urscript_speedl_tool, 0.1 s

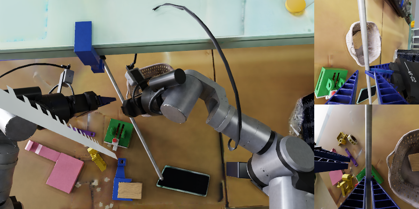R -103 757 180, -62 77 14, 71 49 51, 12. L -151 722 191, 66 65 37, 68 -73 8, 35. Camera 924, 0 97 24, 100 0 0

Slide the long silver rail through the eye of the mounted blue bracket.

speedl(in_tool([0.000, 0.000, 0.000, 0.00, 0.00, 0.00]), a=5) # right
rq_move(255) # right
speedl(in_tool([0.000, 0.000, 0.000, 0.00, 0.00, 0.00]), a=5) # left
rq_move(171) # left
